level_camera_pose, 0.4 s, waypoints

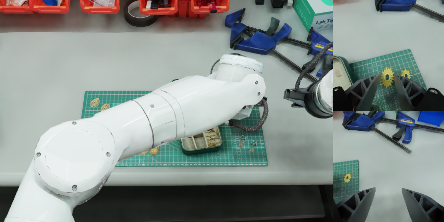R 322 736 529, 8 86 50, 98 0 -17, 42. L 163 800 597, 15 83 53, 96 0 -28, 22. Camera 850, 0 82 57, 100 0 0
R580684382508586550598500483042 L541700399515583553596500472022

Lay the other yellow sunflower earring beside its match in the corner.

R580684382508586550598501483043 L542705400513584554597500477017
